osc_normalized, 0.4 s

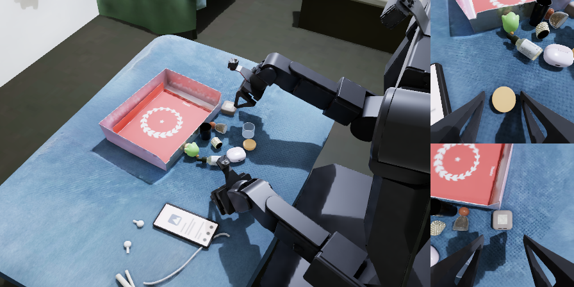R 454 -153 64, 51 6 -86, 11 -99 -1, 68. L 354 163 15, 64 -28 -71, -41 -91 0, 62. Camera 75 741 928, 31 -59 -74, -88 -47 0

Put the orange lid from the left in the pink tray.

[0.000, 0.000, 0.000, 0.000, 0.000, 0.000, -0.37, 0.006, 0.003, 0.005, 0.000, 0.000, 0.000, -0.28]
